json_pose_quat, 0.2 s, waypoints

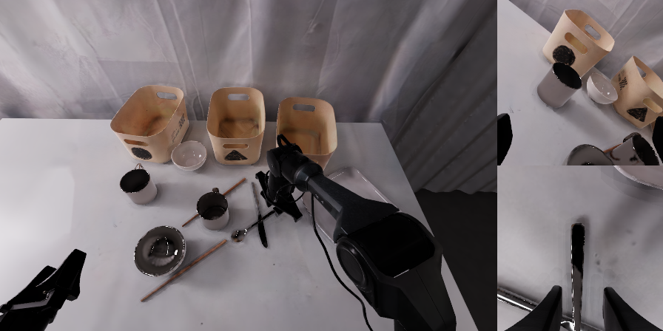R 395 -117 37, 0 0 -100, -80 -60 0, 30. L 189 292 193, 98 0 -21, 13 -80 59, 100. Camera 86 -47 638, 61 1 -80, 2 -100 0
{"right": {"position": [0.395, -0.117, 0.037], "rotation": [0.002, -0.895, 0.447, 0.000], "gripper": 0.030}, "left": {"position": [0.189, 0.292, 0.193], "rotation": [0.199, 0.736, 0.247, 0.597], "gripper": 0.100}}

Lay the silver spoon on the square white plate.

{"right": {"position": [0.397, -0.116, 0.015], "rotation": [0.005, -0.896, 0.444, -0.005]}}
